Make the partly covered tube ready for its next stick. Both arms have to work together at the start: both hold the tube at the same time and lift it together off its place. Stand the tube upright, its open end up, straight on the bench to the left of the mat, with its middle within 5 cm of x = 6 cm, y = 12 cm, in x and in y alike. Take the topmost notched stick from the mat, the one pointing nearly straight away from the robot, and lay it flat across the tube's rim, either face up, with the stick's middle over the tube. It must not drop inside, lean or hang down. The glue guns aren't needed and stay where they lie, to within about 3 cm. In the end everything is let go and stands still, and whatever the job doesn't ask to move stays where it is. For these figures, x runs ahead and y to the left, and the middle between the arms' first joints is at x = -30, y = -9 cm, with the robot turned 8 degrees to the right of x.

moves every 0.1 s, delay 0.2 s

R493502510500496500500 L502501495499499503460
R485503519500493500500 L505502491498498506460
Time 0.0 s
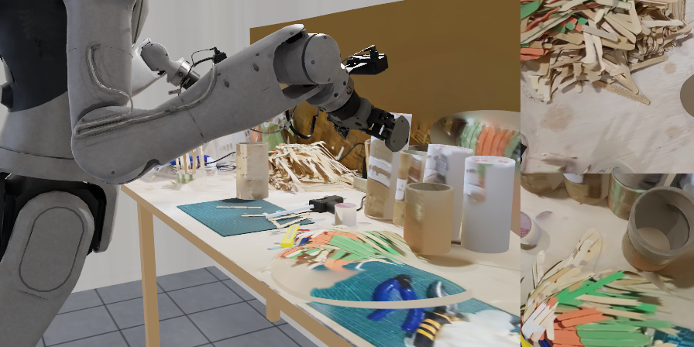C511 R556539503560558555568499427121e448531448 L479531653580558518520503402121e382529588

R479505527500490500500 L509500486498498507460
R477505530500489500500 L509499485497498508460e502498513
R476506531501488501500 L509499484497499508460e499496518
R484503521501492500500 L506499490499500505473
R484504520500493500500 L507500490499499505488
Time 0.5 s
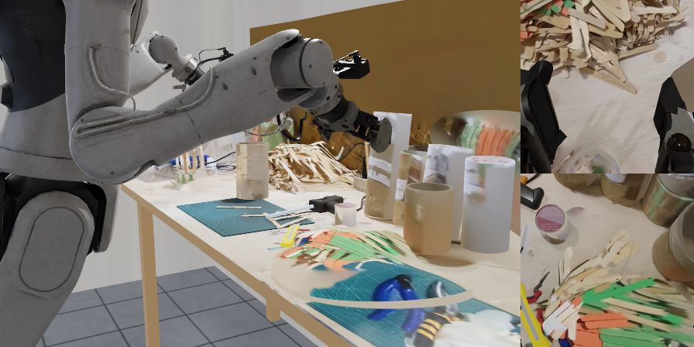C511 R548541513551559563578499437121e446531448 L481533648571568518524501403055e385528590

R479505526500490500500 L506501488498498508500e503495518
R476506531500488500500 L510500484497498508500e502493524
R484503521500492501500 L506500490499500506500
R485503521500493501500 L506501490499500506500
R481504526500491500500 L506502489497498508500e485477553
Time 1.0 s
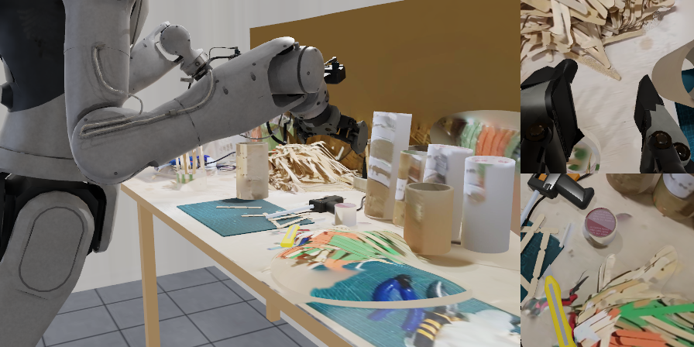C511 R539543526540559570587499451121e446531449 L484533642562577517527500404036e386526600

R477505530500488500500 L507503487498498509500e487466563
R485503521501492500500 L504502493501499507500
R485503521501493500500 L504502492500500507500
R480504526500490500500 L506502488497498508500e506465542
R477504531500488500500 L506501489498499509500e511458544
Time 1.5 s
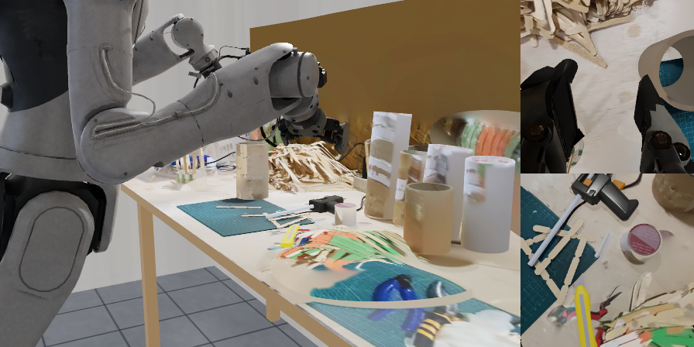C511 R530545537529559575593500464121e448532451 L487534636551584516531499405036e383516619

R485503521500492500500 L505500494500500506500
R485503520501493500500 L505500494500499506500
R483504522500492500500 L505502490498498507500e517471521
R483503523500492500500e512498500 L505501492499499507500
R487502518500493500500e513497497 L505500496500499505500
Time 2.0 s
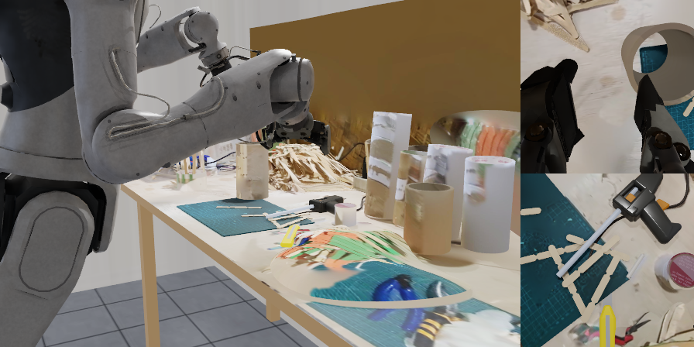C511 R521548549517559579598500479121e450532453 L489535629540591513534498406036e389502633

R490502513500494500500 L504500495499499504500
R492502511500495500500 L503500496499499504500e510483509
R493501510500496500500 L502500498500499503500e508484508
R494500509 L502499500
R495500507501498500500e508498496 L502500499500499502500
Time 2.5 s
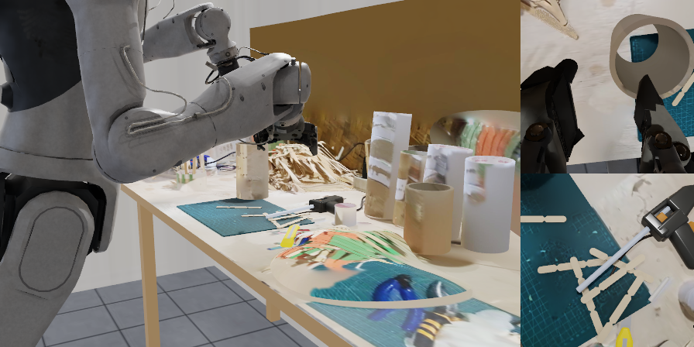C511 R515549556508559580599500490121e454532454 L491536626531594511536499407036e396492639

R495501506500498500500e509497494 L501500498
R496502504499497500500 L502500497499500502500e505486506
R496500506 L502501497e505483507
R498501505500498500500 L501499502
R498500503 L500500502
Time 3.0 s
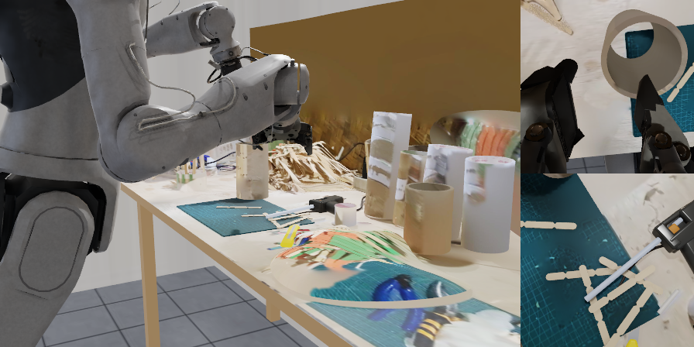C511 R513549560505559581600501494121e457531454 L492536624528595510536499407036e398488640

Re503498497
hold
hold
hold
hold
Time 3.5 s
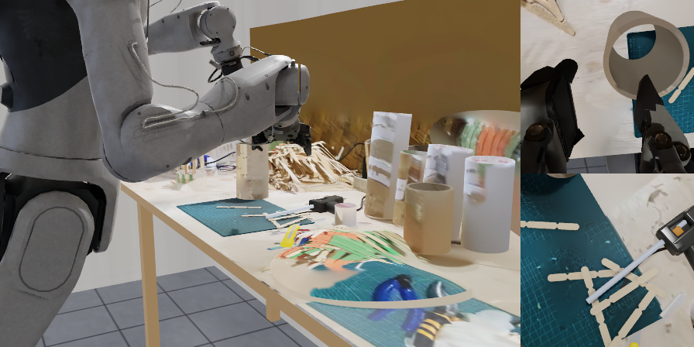C511 R512550561504559580600501495121e458531454 L492536625528595511537500407036e399486641

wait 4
R496505511503497500500 L500504500
R492510523506494501500 L499509500
R489516529506492502500 L497513499
R489516532507491502500e515498512 L497514499e499493503
R490515531507492502500e519496510 L498513500e499490504
R491518528506491501500 L498512503
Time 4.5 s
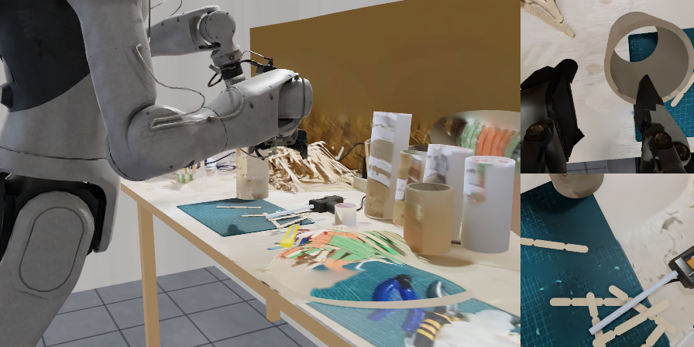C511 R509553570496551586600502504121e459531458 L491539624528595511537499407036e398487641

R490517530506491501500 L498512501
R489515531506492502500 L497513499
R489514532507492502500e524491519 L498514499
R489515532507491502500e529488520 L499514500e501498501
R491518528505491500500 L499513499e502497501
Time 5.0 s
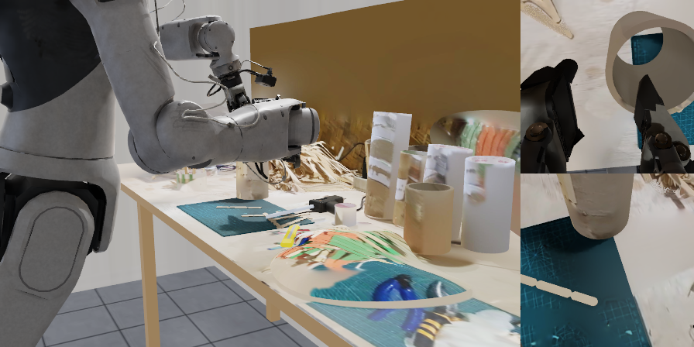C511 R504559586481539590598502520121e467529467 L491546625528595511537500407036e397486642

R490514530505492501500 L499512501
R486511534505492502500 L500512500
R487509533505493502500e520480539 L499514499
R486507534503496501500e514481536 L499514498
R486508533 L499514499
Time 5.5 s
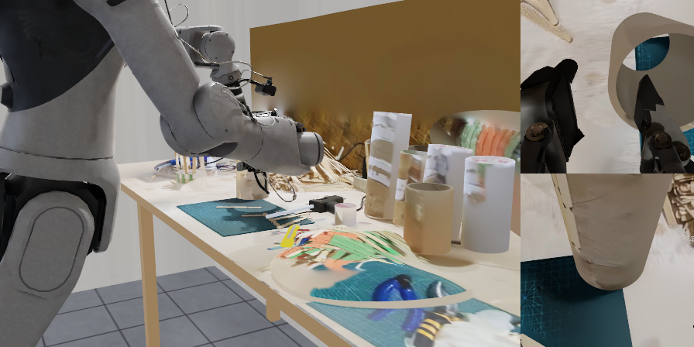C511 R498566602467527591594501534121e477524481 L491552625528595511537500407036e397486642

R488503523 L500509498
R490501518 L500507498
R493503518 L501507499
R492501516 L500507499
R493500512 L500505499
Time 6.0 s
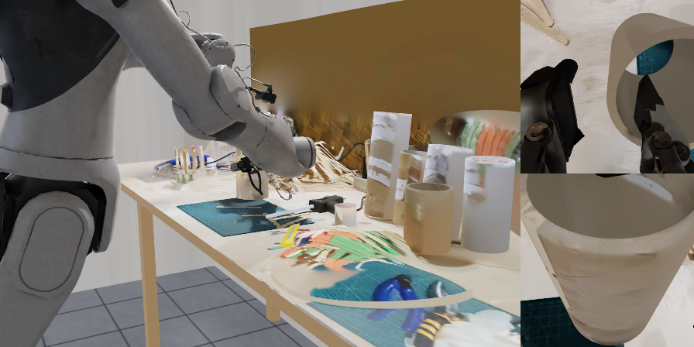C511 R494568614465525590593501536121e480518495 L490557625528595511537500407036e397488641

R497501505499500500460 L500502498500500501465
R498501502499500500460e503497501 L500501498500500501465
R499500500500500500468e504498500 L500500499500500500478
R498503498499499499484 L500500500500500500493
R499502499499499499484 L501500499500500500494
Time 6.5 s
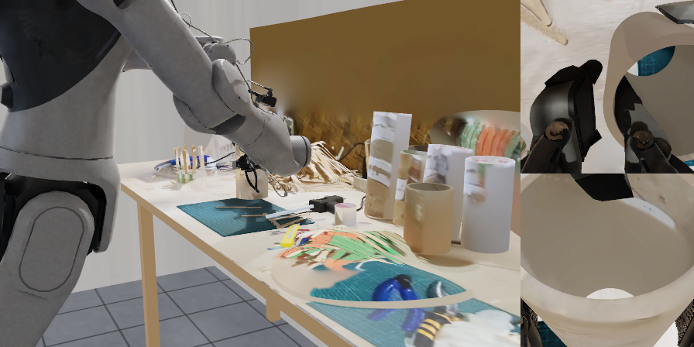C511 R492568619466525590594501535095e479516500 L490558625527596511537500407008e397489640

R499502499499499499484 L501500500500500500494
R499495499 L501492500
R498487499 L501485500
R499471499 L502469500
R499461499 L502459500
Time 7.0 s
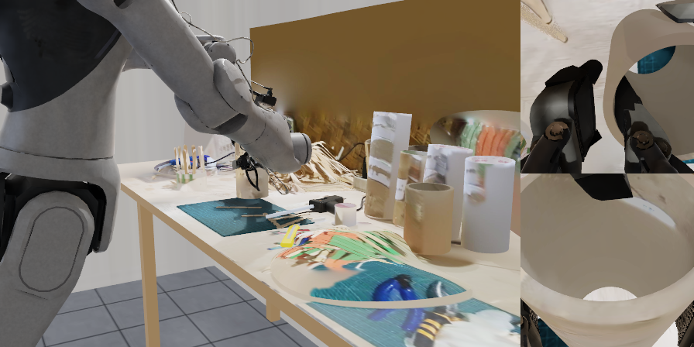C511 R492566618465527590593500536095e480516498 L490557625526596511537500407008e397488641

R500473500 L503471500
R500490500e504499495 L503488500
R498500499e504498498 L501498500
L502498500
L502498500
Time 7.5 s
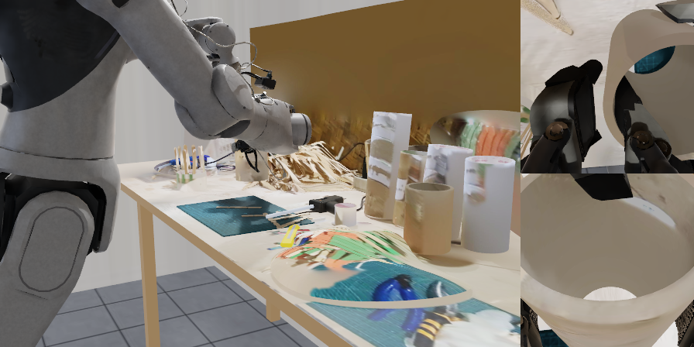C511 R492556618465526590593501536094e481518492 L490546625527596511537500407008e397484643

L502498500
L502498501
L501498501
L501498501
L501499501
hold
R489499500 L491498501
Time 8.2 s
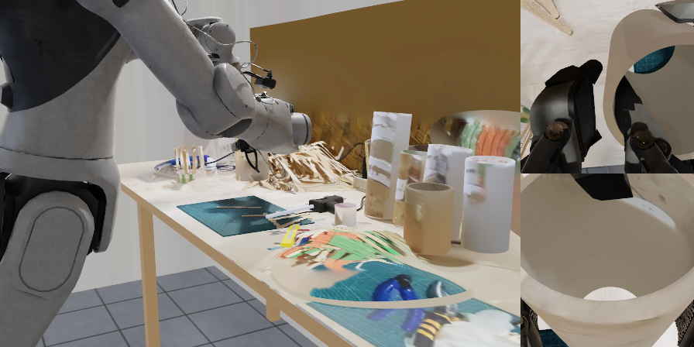C511 R492555618465526590593501536094e481518492 L490546625527596511537500407008e396484643

R479498501 L481496501
R468499500501500501490 L470497500501499500494
R463499499 L465497500
R465500499e491509489 L467498499
R465502499e491508492 L467500500
R463504499500499500490 L464503500
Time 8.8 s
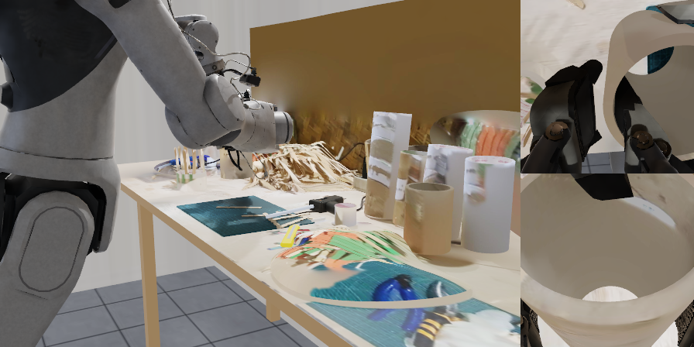C511 R480554619466525591594500535094e477522488 L478544625527595512538501407008e386480645

R465505499 L466504499501500501494
R465509499501499501490 L466507500
R465512500 L467511500
R466513500 L468512500
R480508499 L481507500
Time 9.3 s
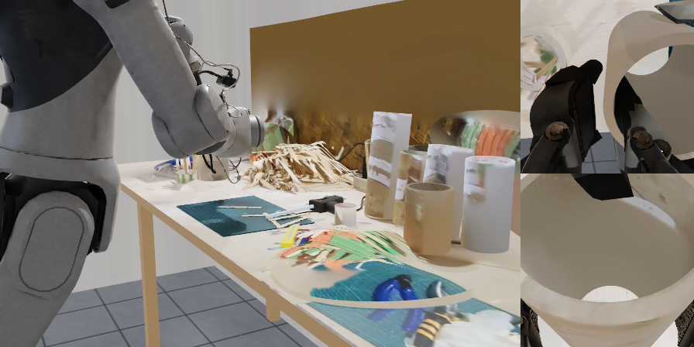C511 R464555619465523591593500536094e472526485 L462546626528595513537502407008e372474645

R488512499 L489511500
R492516500 L492515500
R490518500 L490517500
R491515500 L492514500
R493511499 L494510500
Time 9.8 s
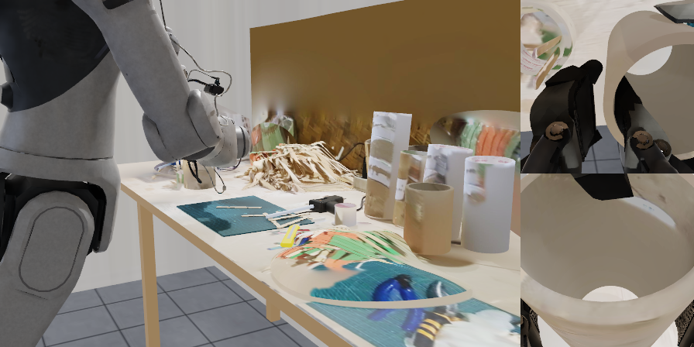C511 R457561620465523591593500536094e468527486 L455551626528595513537502407008e365471644

R496509499 L497508500
R497509499 L498508500
R498510499 L498509500
R498510500 L499509501
R499510500 L499509501
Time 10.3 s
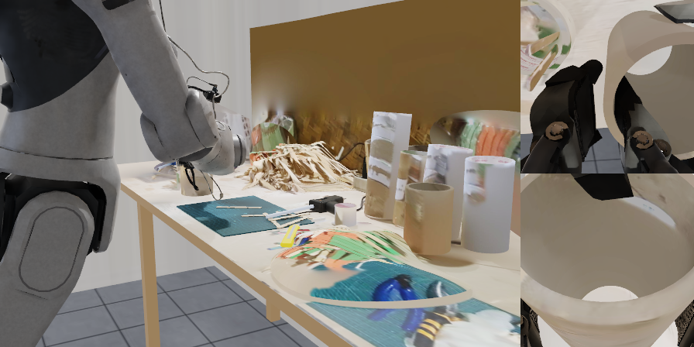C511 R455565620465523591593500536094e467528487 L453555626527595513537502407008e364471644

R499508500 L499507501
R499505500 L499504501
R499503500 L500502501
R499503499
R499503499
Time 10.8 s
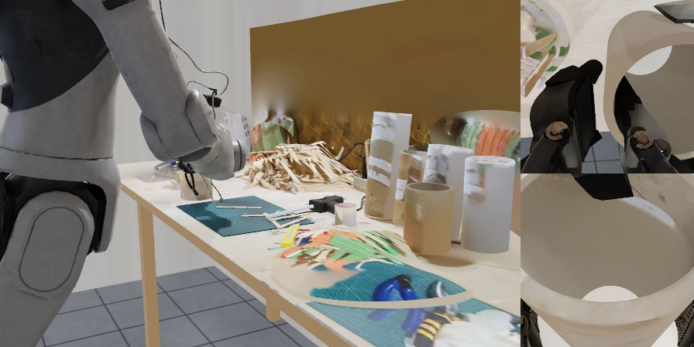C511 R455568620465523591593501536094e466527488 L453558626527595513537502407008e365472644

R499502499
R499502500
R499502500
R499502499
R499502499500500500526 L499501500501500500522
R499502499500500500526 L499501500501500500522
R500501500500500500520 L498502497499500501516
R502499501500501500505 L498502497
R502499501 L498501498
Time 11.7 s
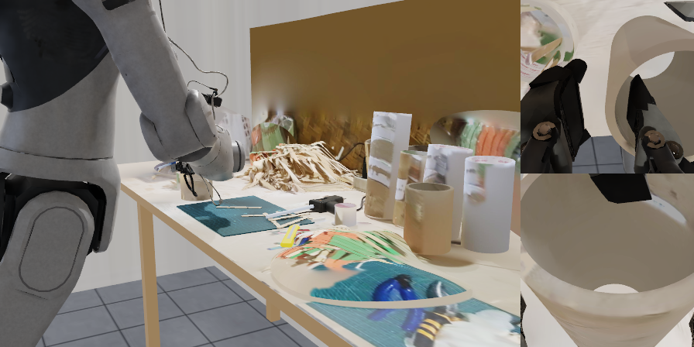C511 R454569619464524590593500537117e466528488 L454558627528595514538503407026e365473644

R502499501
hold
R505498491 L499492499
R509496481 L499483499
R513498473496506501500 L501471502
R514499470492511502500 L502464503
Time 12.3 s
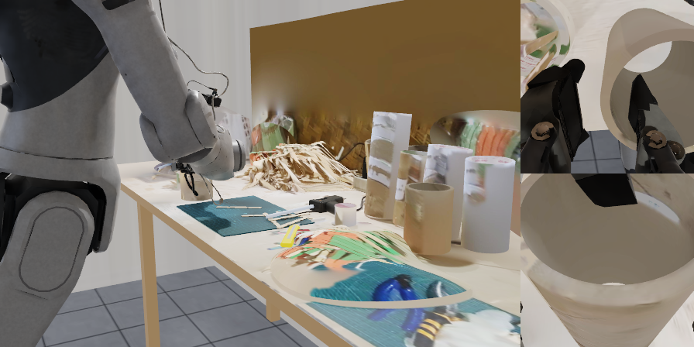C511 R455568618465523591593500536119e466528485 L453557626526596513537503407028e364472644

R507497476494509502500 L503470503
R509497477494509502500 L500473510502500496500
R514498474492512503500 L495472518502500495500
R511499479494509502500 L495478518502500497500
R511500479493509502460 L494487523502500497500
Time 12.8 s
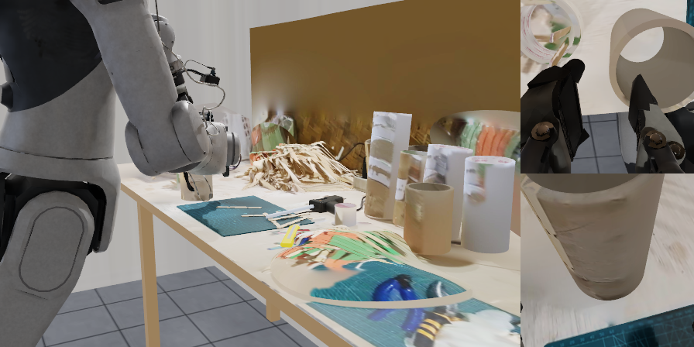C511 R462567605480533592598506519119e463531470 L452542628529595513537502407028e361464644

R517501477492512503460 L492492530501500496500
R513500481494509502460 L491495530502499497500
R514503481493509502460 L489497529502499498500
R519503480492512503460e487501488 L488497531501499497500
R516503483494510502460e488501491 L489498530501498498500
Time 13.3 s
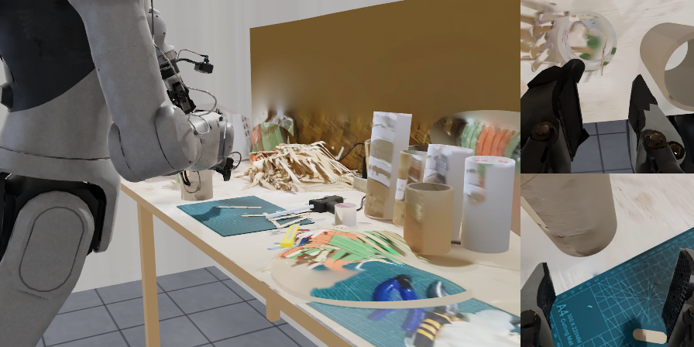C511 R469567595495544590599512500070e459531460 L450536640535592515536501407028e352452640

R517504485494510502473 L489498529501499498500
R521506483492511502487 L490496532502500496500
R518504486494509502500 L490496530502498497500
R518504486494509502500 L490497529501499498500e498486495
R522507483491512502500 L490496532501500496500e498486495
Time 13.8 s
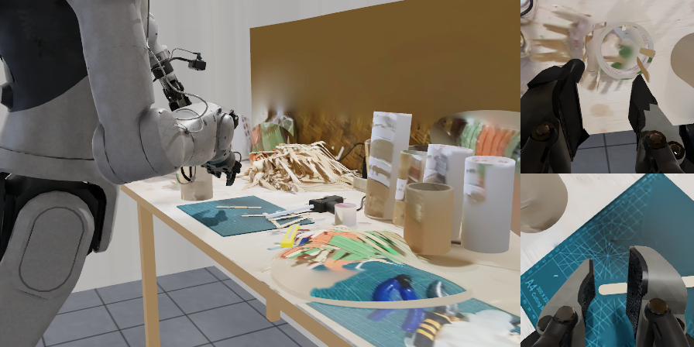C511 R479570586510555583597514479021e455532456 L445535654540590516537501407028e348444636

R518504487493510502500 L489497530502499498500
R519503487494510502500 L491499522501499499500
R525506482491513503500 L493498520501499498500
R517504488494509502500 L494498515
R517502490495509501500 L497499506
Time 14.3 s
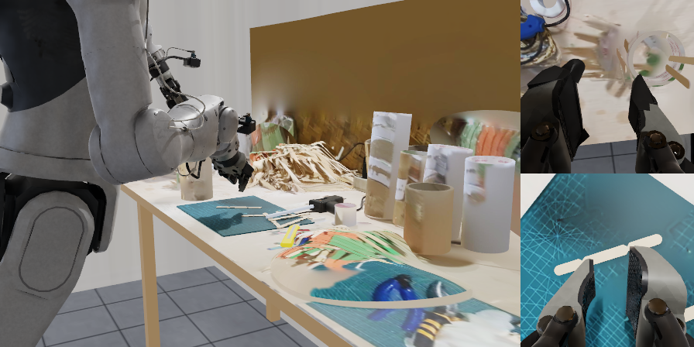C511 R490573577522567571590514458021e454532456 L442533667545588517537500407028e346440634

R524505483492513502500
R518502489494509502500
R519502490494509502500
R525505483491513502500e500502512
R519503489495509501500e498501509
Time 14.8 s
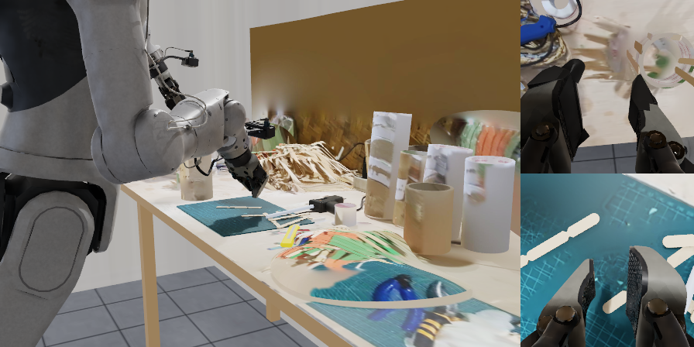C511 R499576570531576557580511441021e455532458 L441533669545587518538500407028e346439634

R515502492496507502500
R517504488494509502500
R520503488494510501500
R511501495497505501500
R509501496497504501500
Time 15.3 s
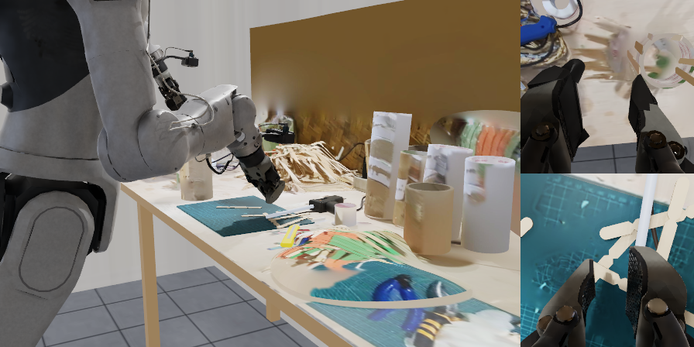C511 R509579562537583541568506427021e456533462 L441533669545587518538500407028e346439634

R510502494496505501500
R510501495497505500500
R508500496498504500500
R506501496498503501500
R507501497498503501500
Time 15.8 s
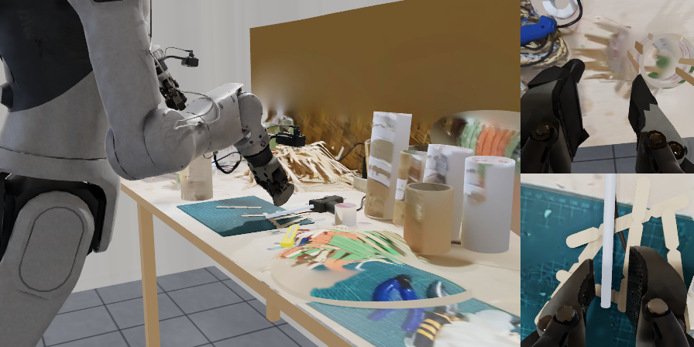C511 R513580559540586533561502421021e458532465 L441533669545587519538500407028e346439634

R507500497498503501500
R506500497498503500500
R505500498
R502500499
hold
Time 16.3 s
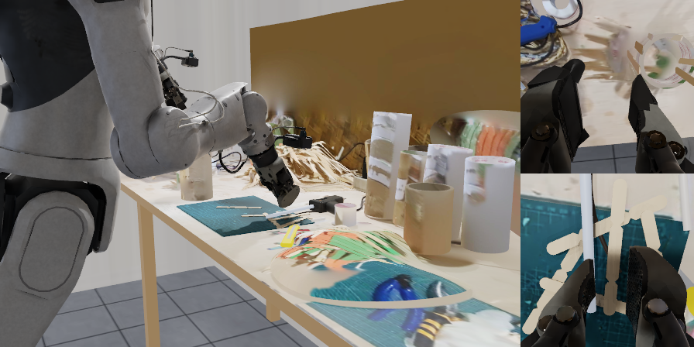C511 R516581557540587528557500418021e459532467 L441533669545587519538500407028e346439634

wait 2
R500502500499502502500
R500505499498503504500
R500503500498502503500
R500503500498502502500
R500505499498503503500
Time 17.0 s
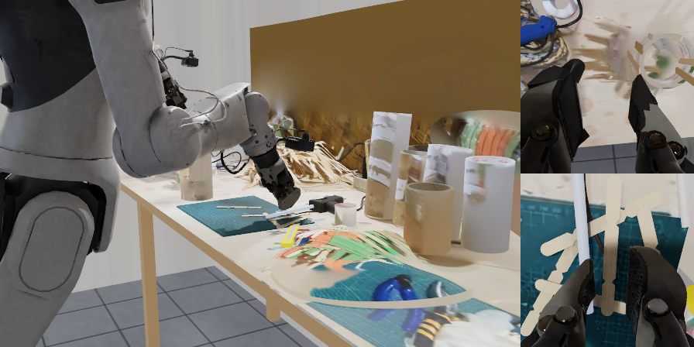C511 R516582556538589525555500417021e460532468 L441533669545587519538500407028e346439634

R499504500499502502500
R500504500499503502500
R500505499498503503500
R500503499498502503500e507498503
R501503501
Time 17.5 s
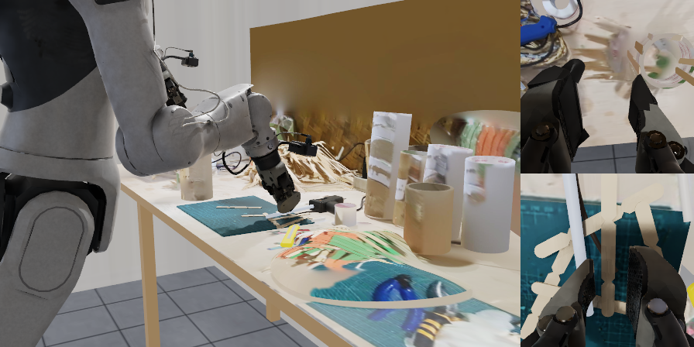C511 R516585555535591521551500414021e460532470 L441533669545587519538500407028e346439634

R501506500
R500507500
R499507500
R498508500
R498506500
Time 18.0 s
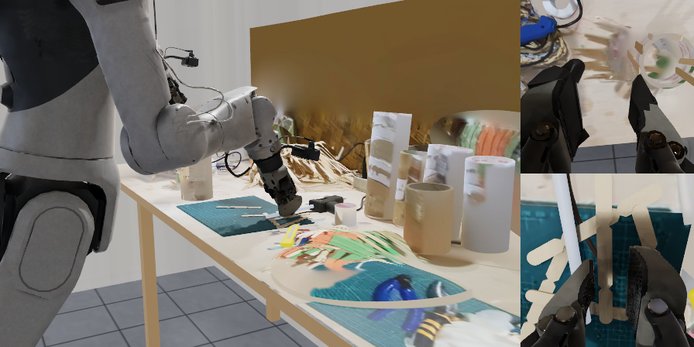C511 R517587555534592519550499413021e462531471 L441533669545587519538500407028e346439634

R498504500
R499503501
R498504501
R499504500
R499504500
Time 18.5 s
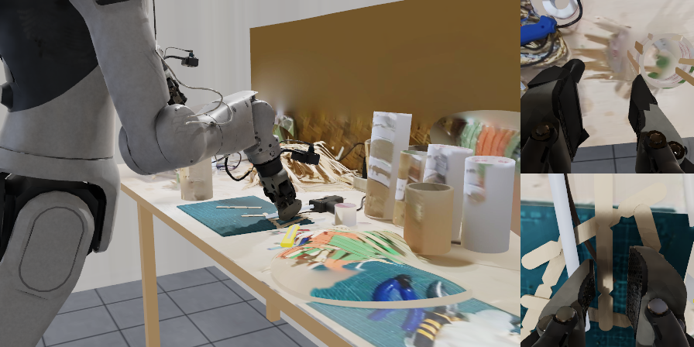C511 R517589555534592519550499413021e461532472 L441533669545587519538500407028e346439634

R498506499
R500500500
R500500500500500500500
R500500500
hold
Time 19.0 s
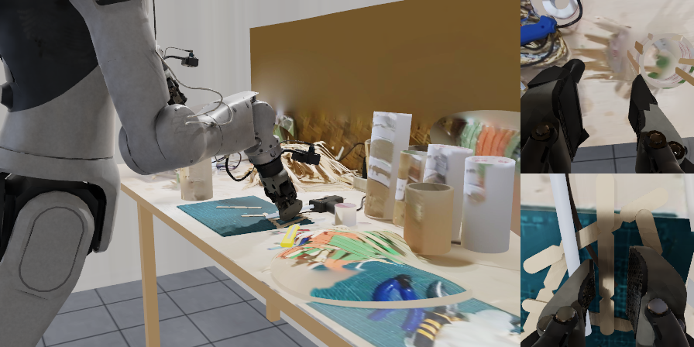C511 R517589556534592520550500413021e461532472 L441533669545587519538500407028e346439634

hold
R499500501500500500489
R498500502500500500489
R499500501500500500483
R499500501500500500488
